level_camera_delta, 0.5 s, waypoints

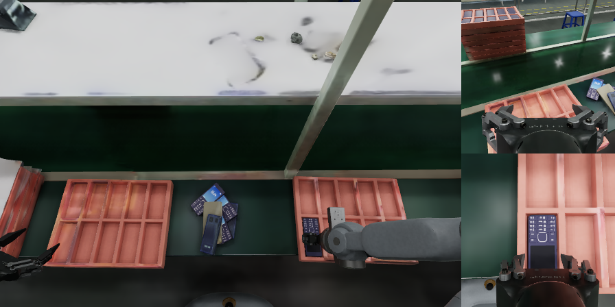R 292 976 182, 1 98 21, 100 0 -4, 63. L -464 705 138, 30 59 75, 93 -2 -36, 102. Camera 1024, 0 88 47, 100 -1 0

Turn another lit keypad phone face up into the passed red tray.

R485463482500500500508
